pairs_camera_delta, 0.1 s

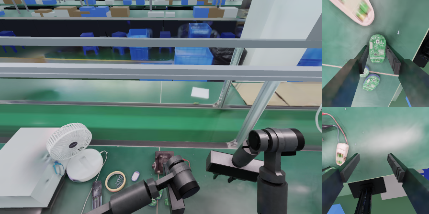R 239 280 598, 3 65 76, 97 16 -18, 49. L 43 396 647, 0 76 65, 16 65 -75, 28. Base. Camera 742, 0 -76 -65

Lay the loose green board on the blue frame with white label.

R: position x=+0 y=+0 z=+0 rotation rx=+0.1 ry=+0.0 rz=+0.0 grip=-1 | L: position x=-4 y=-10 z=-7 rotation rx=-0.3 ry=-1.5 rz=-1.4 grip=-12 | base forward=+0 left=+0 turn_left=+0.0
